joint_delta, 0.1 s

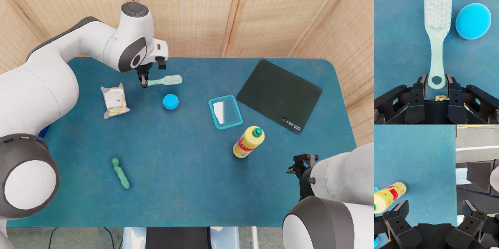R joints -1 -42 -1 -154 1 112 44, 325 -256 305, -1 2 -100, -100 1 1, 85. L joints 20 51 -37 -78 36 115 10, 717 188 97, -4 8 -100, -98 -20 2, 28. Camera 263 0 860, 35 1 -94, 8 -100 2

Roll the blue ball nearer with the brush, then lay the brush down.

L480515515528520489497472
